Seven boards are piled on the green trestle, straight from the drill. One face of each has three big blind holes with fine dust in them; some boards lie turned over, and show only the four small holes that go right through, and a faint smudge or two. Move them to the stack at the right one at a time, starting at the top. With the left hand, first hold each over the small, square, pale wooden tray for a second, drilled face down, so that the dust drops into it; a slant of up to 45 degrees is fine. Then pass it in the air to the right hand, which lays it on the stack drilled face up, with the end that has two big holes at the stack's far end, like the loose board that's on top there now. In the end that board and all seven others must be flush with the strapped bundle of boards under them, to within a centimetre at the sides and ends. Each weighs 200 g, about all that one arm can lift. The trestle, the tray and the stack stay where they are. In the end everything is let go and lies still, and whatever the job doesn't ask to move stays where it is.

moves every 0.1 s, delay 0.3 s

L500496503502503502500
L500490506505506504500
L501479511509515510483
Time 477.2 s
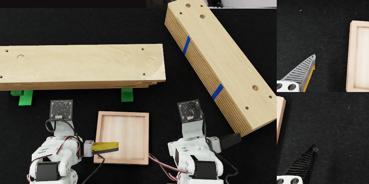C565 R530637286499586550597489520111 L470639287498584555600501503110

L501470516513521515483
L501463520513527521469
L502459523512531526478
L502459526512532528470
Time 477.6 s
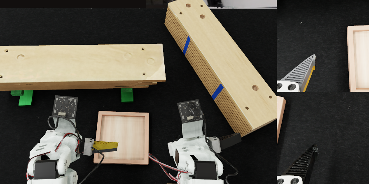C565 R530637286499586550597489520111 L470634290498579561599511489101

L502461528512531530480
L502468529511525526488
L502473529511520522500
L502482521508513514500
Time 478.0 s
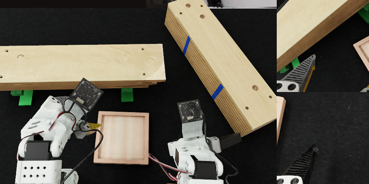C565 R530637286499586550597489520111 L470618300501568573573550453065

L502489514507507507500
L501494507504503504500
L501496502
L501496501
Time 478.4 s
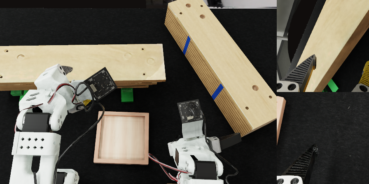C565 R530637286499586550597489520111 L471609310503559581543572446058

L501497501
L501498501
L501498500
hold
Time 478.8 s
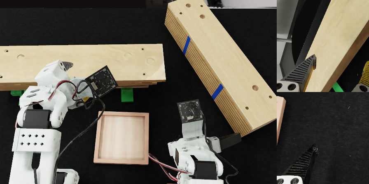C565 R530637286499586550597489520111 L471608311503558582542574447058

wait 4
L500513507499500500500
L500527513497500500500
L500535509494500500500
L500531504495500500500
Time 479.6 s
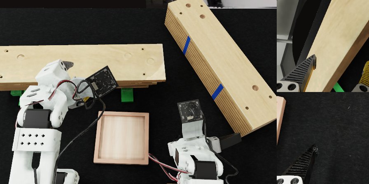C565 R530637286499586550597489520111 L471608312503556583541575448058

L500528496491500500500
L500527490487500500500
L500525488487500500500
L500529485484500500500
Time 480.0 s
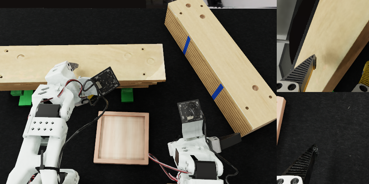C565 R530637286499586550597489520111 L471618316503559581541573445058

L500526486486500500500
L500524487487500500500
L500524487487500500500
L500524487487500500500
L500524487487500500500
L500522488488500500500
L500518486492500500500
L500514484496500500500
L500514481498500500500
L501515481498500500500
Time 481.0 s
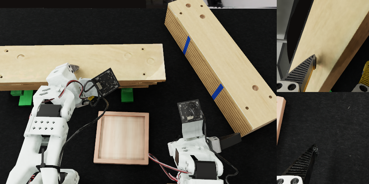C565 R530637286499586550597489520111 L471619316503559580541573445058

L501513482498501500495
L501511483499501500495
L501507486502500500495
L501502489504500500500
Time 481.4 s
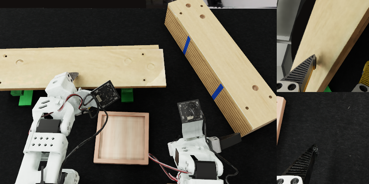C565 R530637286499586550597489520111 L471619312503554584540576450057

L500496495508500500491
L500491501513500500491
L500490503514500500486
L500489503515500499490
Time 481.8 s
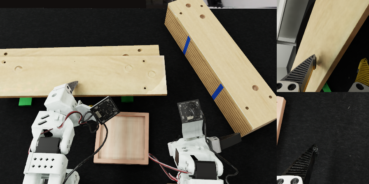C565 R530637286499586550597489520111 L472619308504547588540580455051

L500490504516500499486
L500491505516500500491
L500492505513500500485
L500493504509500500488
